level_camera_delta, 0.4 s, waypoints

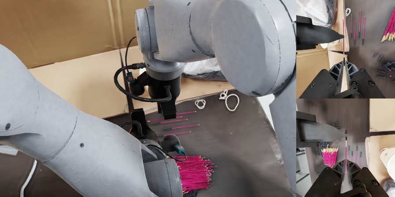R 39 747 294, 5 96 -29, -14 29 95, 1. L -28 751 274, -11 71 70, 11 70 -70, 4. Camera 845, 0 91 41, 100 0 0

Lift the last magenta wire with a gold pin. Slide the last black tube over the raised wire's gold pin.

R500500500500500500499 L504500500500500500496
